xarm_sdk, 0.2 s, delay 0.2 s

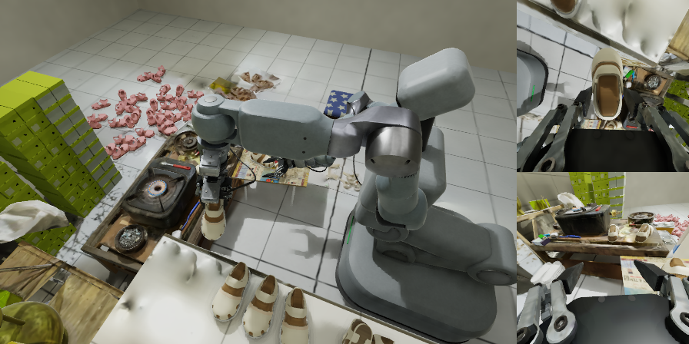R 509 -43 110, 86 32 -39, 32 -95 -7, 93. L 495 396 429, 5 16 -99, 93 36 11, 53. Camera 220 738 1093, 24 -59 -77, -93 -37 0
right.set_servo_cartesian([509.2, -42.8, 110.5, -169.9, -66.7, 9.3])
right.set_gripper_position(777)
left.set_servo_cartesian([495.2, 396.0, 429.1, 173.9, -7.5, 112.1])
left.set_gripper_position(443)

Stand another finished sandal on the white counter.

right.set_servo_cartesian([506.7, -99.1, 91.8, -171.8, -54.6, 3.5])
right.set_gripper_position(783)
left.set_servo_cartesian([473.8, 440.4, 454.4, 169.7, -24.7, 117.8])
left.set_gripper_position(96)
